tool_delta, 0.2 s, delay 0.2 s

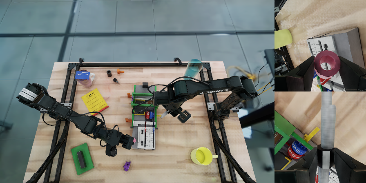R 161 779 248, -2 100 -2, 66 0 -76, 20. L -41 820 97, 71 68 -17, -63 72 29, 30. Camera 937, -1 91 42, 100 1 0

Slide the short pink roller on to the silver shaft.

R500500500500500500480 L403429541493466537470
